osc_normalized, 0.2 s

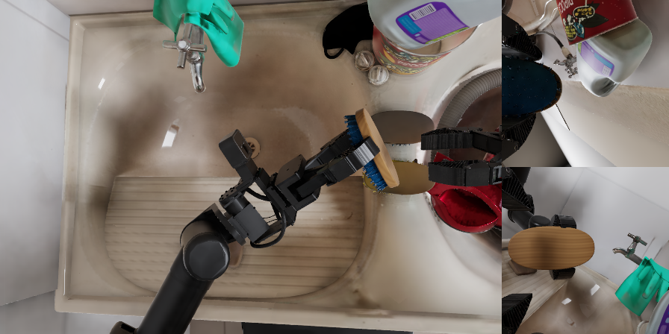R 378 -138 168, -4 99 -12, 52 -8 -85, 95. L 405 -62 183, 49 -82 30, -48 4 88, 65. Camera 294 5 857, 10 16 -98, 1 -99 -16

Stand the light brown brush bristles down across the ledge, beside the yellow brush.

[-0.023, 0.108, 0.006, -0.057, -0.058, -0.017, -0.80, -0.001, -0.002, -0.001, 0.000, 0.000, 0.000, 0.22]
